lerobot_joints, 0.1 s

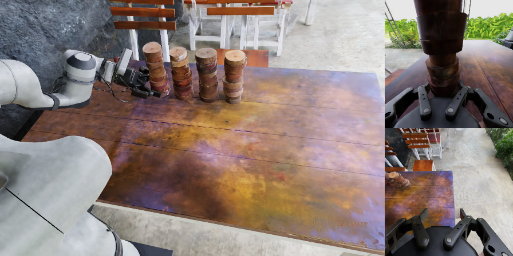R joints -7 -65 -5 -162 -1 126 -10, 349 -347 402, 50 -2 -87, -2 -100 1, 88. L joints -109 -81 122 -88 2 118 115, 634 365 34, 13 -90 -42, -99 -14 -2, 75. Camera -97 -1 707, 62 22 -75, 23 -97 -10
{"right_j1.pos": -6.9, "right_j2.pos": -65.1, "right_j3.pos": -5.4, "right_j4.pos": -162.5, "right_j5.pos": -0.5, "right_j6.pos": 126.4, "right_j7.pos": -9.8, "right_grip.pos": 100, "left_j1.pos": -109.1, "left_j2.pos": -80.8, "left_j3.pos": 122.4, "left_j4.pos": -87.5, "left_j5.pos": 1.8, "left_j6.pos": 118.4, "left_j7.pos": 115.0, "left_grip.pos": 86}

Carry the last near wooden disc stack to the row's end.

{"right_j1.pos": -6.9, "right_j2.pos": -65.1, "right_j3.pos": -5.4, "right_j4.pos": -162.5, "right_j5.pos": -0.5, "right_j6.pos": 126.4, "right_j7.pos": -9.8, "right_grip.pos": 100, "left_j1.pos": -111.5, "left_j2.pos": -83.1, "left_j3.pos": 123.8, "left_j4.pos": -82.7, "left_j5.pos": 0.5, "left_j6.pos": 116.9, "left_j7.pos": 115.2, "left_grip.pos": 40}
